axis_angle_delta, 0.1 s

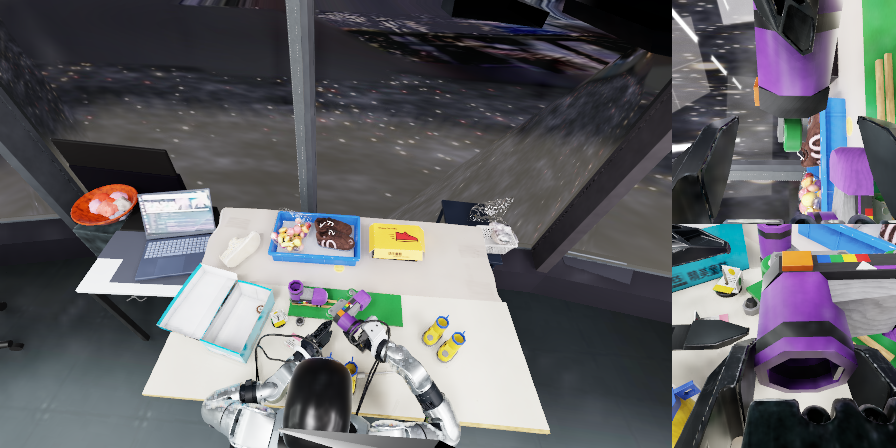R 297 -56 145, 58 72 -38, 78 -63 -1, 50. L 285 14 144, 81 -58 -1, -1 0 -100, 69. Camera -85 -15 1019, 67 5 -74, 11 -99 3

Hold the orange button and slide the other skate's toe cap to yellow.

right position: 0.0 0.0 0.0; gripper: 0.9
left position: 0.0 0.0 0.0; rotation: 0.13 -0.98 0.17 0.1; gripper: 7.0
